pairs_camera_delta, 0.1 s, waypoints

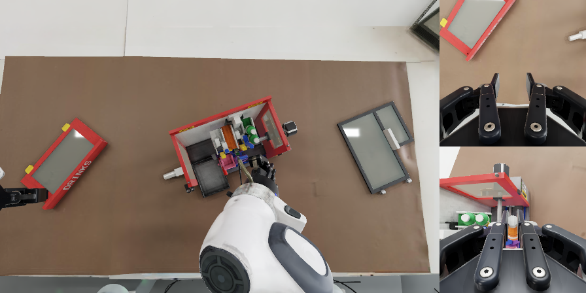R 123 57 593, 35 -30 89, 36 92 16, 13. L -410 108 531, -2 14 99, 100 -6 3, 41. Camera 890, 2 -14 -99

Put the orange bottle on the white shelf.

R: position x=-62 y=-27 z=-18 rotation rx=+7.3 ry=+11.5 rz=+4.9 grip=-13 | L: position x=+0 y=+0 z=+0 rotation rx=+0.1 ry=-0.1 rz=-0.6 grip=+1
